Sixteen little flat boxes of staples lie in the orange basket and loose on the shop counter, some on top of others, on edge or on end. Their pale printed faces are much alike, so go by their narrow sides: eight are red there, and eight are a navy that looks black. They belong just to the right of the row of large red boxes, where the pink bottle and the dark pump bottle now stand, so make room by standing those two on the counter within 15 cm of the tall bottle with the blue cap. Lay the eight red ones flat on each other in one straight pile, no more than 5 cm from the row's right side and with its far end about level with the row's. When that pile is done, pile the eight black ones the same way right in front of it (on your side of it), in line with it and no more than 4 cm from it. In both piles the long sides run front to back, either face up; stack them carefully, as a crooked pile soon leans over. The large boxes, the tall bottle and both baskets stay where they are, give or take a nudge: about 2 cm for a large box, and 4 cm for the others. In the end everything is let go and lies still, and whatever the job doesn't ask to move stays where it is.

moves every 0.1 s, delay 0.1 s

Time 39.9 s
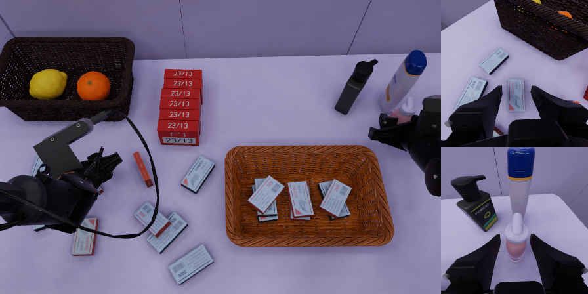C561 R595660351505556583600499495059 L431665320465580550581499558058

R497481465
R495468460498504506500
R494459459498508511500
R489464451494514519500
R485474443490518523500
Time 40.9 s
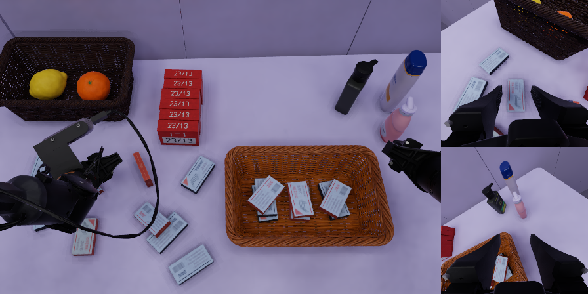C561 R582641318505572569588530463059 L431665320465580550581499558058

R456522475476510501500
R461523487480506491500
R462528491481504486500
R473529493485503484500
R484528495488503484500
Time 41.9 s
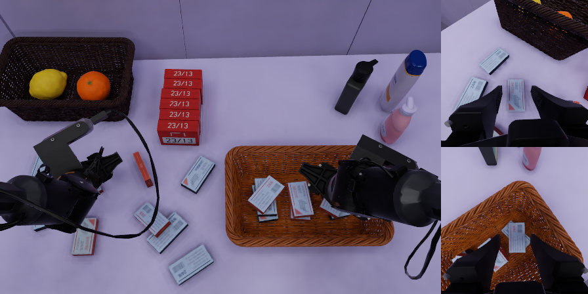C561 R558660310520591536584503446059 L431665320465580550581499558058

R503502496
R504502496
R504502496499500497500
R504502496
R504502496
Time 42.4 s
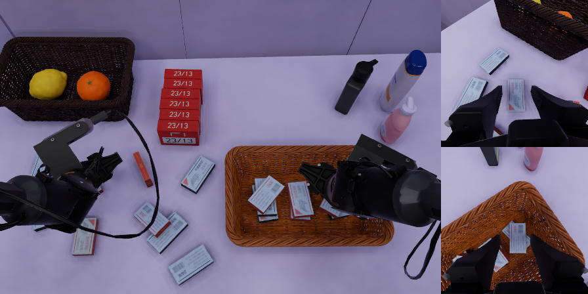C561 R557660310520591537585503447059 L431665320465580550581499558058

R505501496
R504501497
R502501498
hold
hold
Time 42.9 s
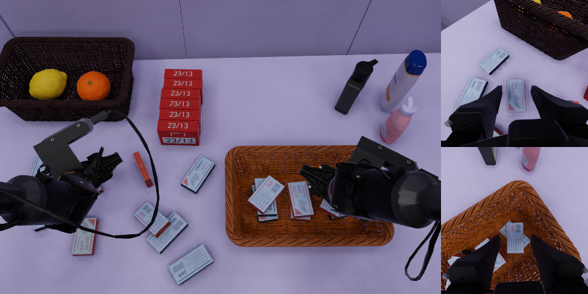C561 R558660309522591536585501447059 L431665320465580550581499558058

hold
hold
R500503500
R500507500
R500514501
R499519502499500502500
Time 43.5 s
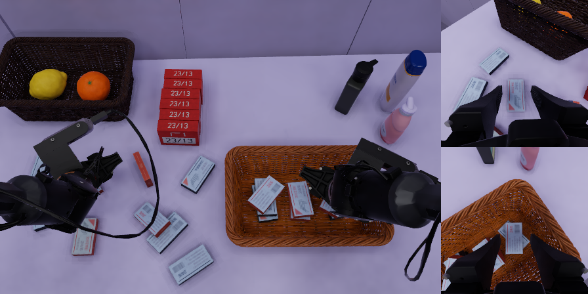C561 R559661309524591535584499446059 L431665320465580550581499558058

R497517502499500502494
R496512502499500502494
R498507502499500502492
R498503502500500502494
R498501502500500502492
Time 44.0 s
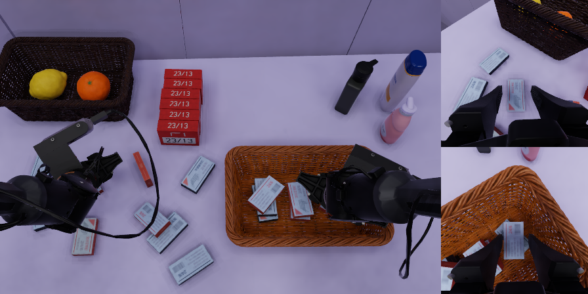C561 R559667309523591534584498447050 L431665320465580550581499558058

R498501502501500502494
R498501502500500502487
R498501502500500502489
R498498501501500502494
R499496501
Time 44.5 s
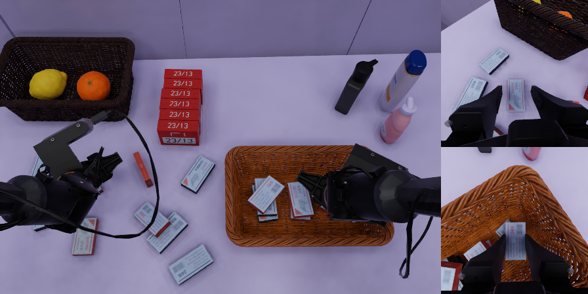C561 R559667309522591534585499447035 L431665320465580550581499558058

R499490501503500503500
R499484501505500504500
R499483501506500503500
R499485501505500503500
R499490501503500502500
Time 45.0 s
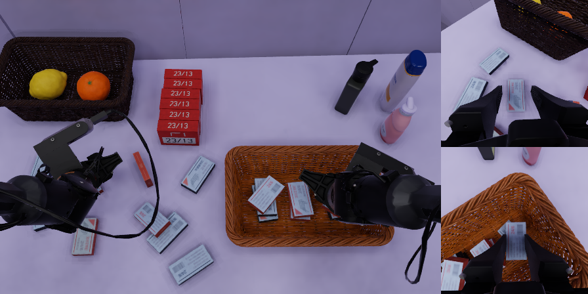C561 R559664309520591537585503447033 L431665320465580550581499558058

R499493502
R498495501
R498496501
R498496501
R499496501
R499497501
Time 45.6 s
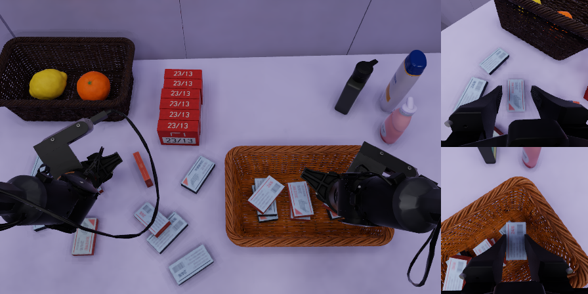C561 R559662309519590539584505447033 L431665320465580550581499558058

R499498500
hold
hold
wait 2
R499495501502500500500 L500504500
R498490501503499501500 L500507499
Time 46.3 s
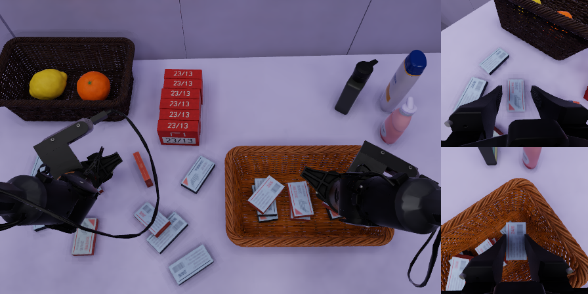C561 R558661309518590540584506447033 L431665320465580550581499558058

R493477507506497503500 L500515499
R489467513509496503500 L500521499499499500500
R476464529508493501500 L499519498498499500495
R464464545507490499500 L499515499498499500495
R452473558503488495500 L499508500499499500492
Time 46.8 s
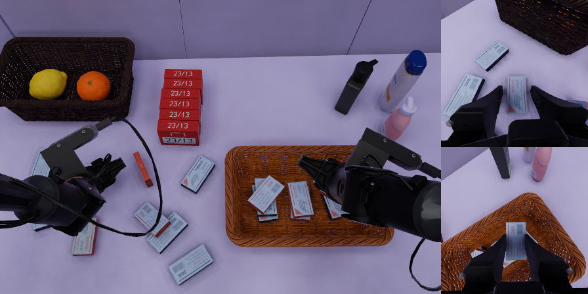C561 R553651315513586549587513453033 L431671320465580548581501558055

R448486563498486492500 L500504500500499500495
R447500563494486490500 L501502500501500499492
R448508562492486491500 L501501500501500499494
R450514559491486492500 L500501500500500500486
R452518557492486494500 L499502499499499500489
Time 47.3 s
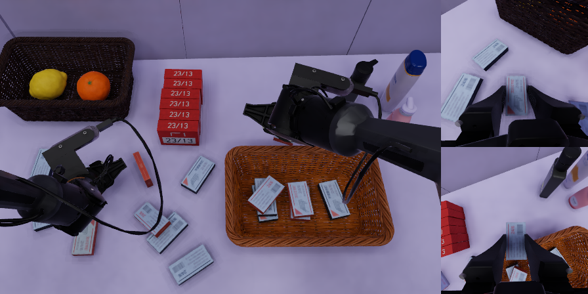C561 R532647341512587548595503470033 L431672320465580549581500558041

R454522555493487496500 L499497498501499500494
R457524554494487498500 L499491499502500499500
R461526549496488500500 L499486499503500498500
R467527545497490501500 L498481499505500497500
R474527538499492502500 L499486499503500498500
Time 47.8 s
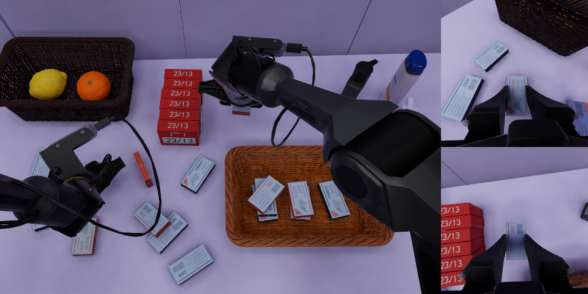C561 R512657362507590542599497489033 L431670320466580550581498558033

R478527532500494502500 L499492498
R486527523500496502500 L500496499
R492526516500497501500 L500497499
R497521510 L499498499
R500515508 L499498499
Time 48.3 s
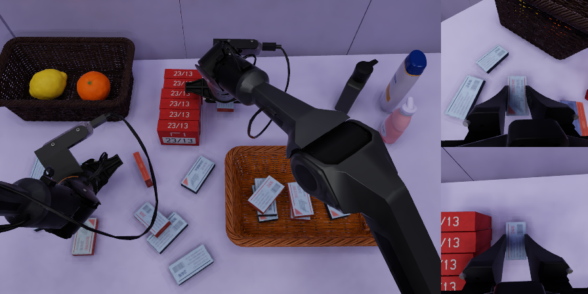C561 R504669371503592540600498497033 L431667320467579552581496558033

R500506507 L500498498
R500501508503501502500
R500499508503501502500
R500499508503501502500
R501499507
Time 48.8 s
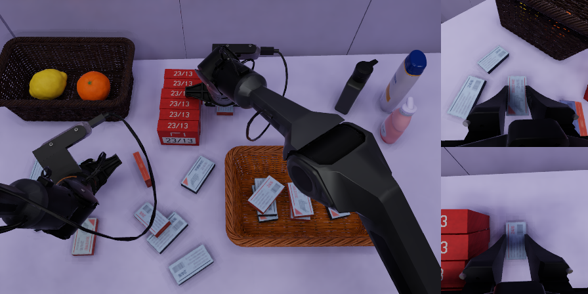C561 R504672371503592539600498497033 L431667320467579552581496559033

R501500507
R502500506
R501500504
R501500502
hold
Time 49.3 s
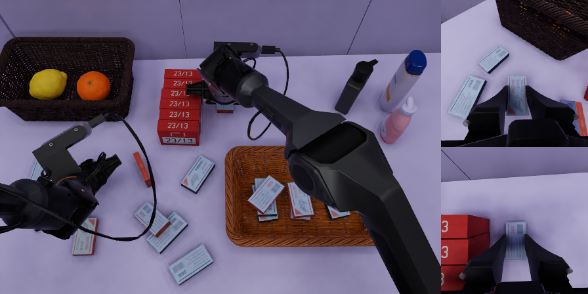C561 R504672372502591541600499497033 L431667320467579552581496559033

hold
hold
hold
R500501499500500500513 L505499503501501498500
R500502499500500500513 L509498506501502496500
R500502499500500500507 L521492515504506491500
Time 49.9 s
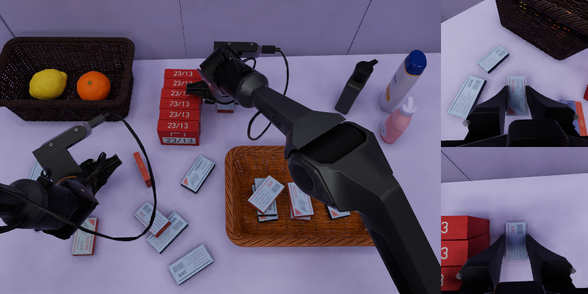C561 R504672373502591542600499496042 L431667320468579552581495558033

R500502498 L532487524507508487500
R500496498 L547479536509512480500
R501491498 L557473543510515476500
R504478494499498500500 L561471545507518476500
R508467491498497500500 L561470544504520478500
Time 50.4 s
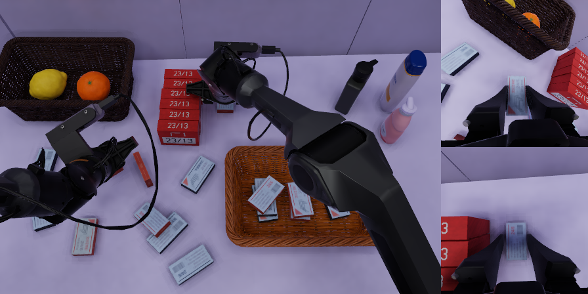C561 R504671373502591542600500496045 L446661330493579561585472546033

R518458481497493500500 L563470544500523484500
R527456473495490501500 L565471545498525490500
R537460464494487502500 L567475545497527498500
R541463461495485503500 L567479543497527503500
R544467456498483504500 L562485540498524508500
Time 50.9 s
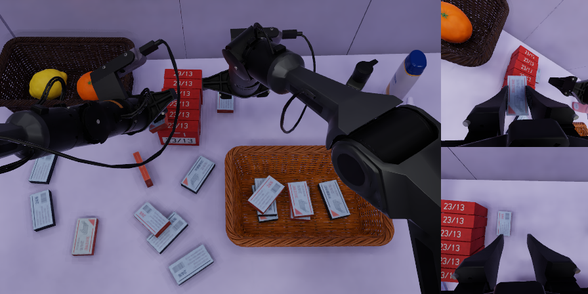C561 R514656364497593537600500508045 L472649350527578557588456518033

R545470454500483505500 L559490536500521513500
R548473452503484505506 L554498535503514517500
R550475451506485505506 L552504535506509520500
R552479449509488504505 L546516533508504520500
R553482449511490503500 L541526530509500519500
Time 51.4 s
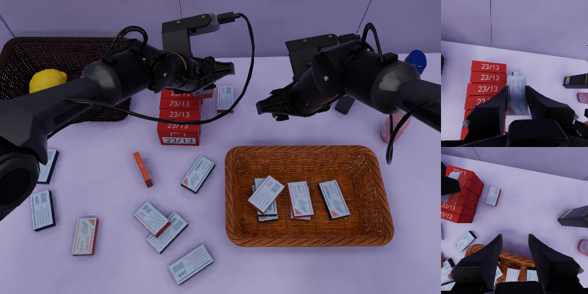C561 R536644344485592536596505528051 L495647366525582552597475494033

R551487451511495501500 L528537522508497518500
R550491454511498499500 L518542515506496516500
R542498461508501498505 L509538509505496512500
R535503468506503498505 L504532506504497508500
R522506479502503499500 L503520505503498504500
